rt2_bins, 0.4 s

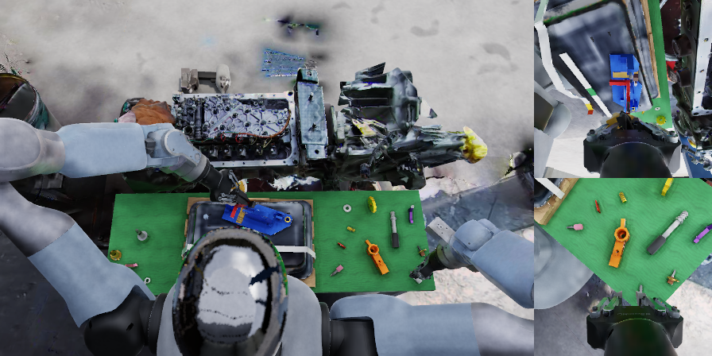R 194 -461 556, -8 13 -99, 69 -71 -15, 26. L 325 20 691, -18 -65 -74, 96 -26 0, 6. Camera -28 -38 1726, 38 1 -92, 6 -100 1

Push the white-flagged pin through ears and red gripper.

0 123 106 119 117 124 124 190 129 130 123 128 128 128 255
